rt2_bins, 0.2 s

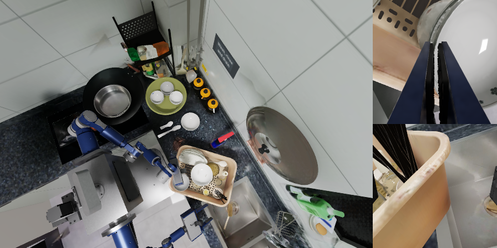R 387 -401 171, 93 -1 -35, -11 -95 -28, 86. L 331 -107 194, 0 -17 -99, -21 -96 17, 2. Camera 391 -93 1353, 12 23 -97, 89 -46 0

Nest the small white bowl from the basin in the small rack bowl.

0 128 128 128 128 128 128 0 128 128 128 123 131 128 255
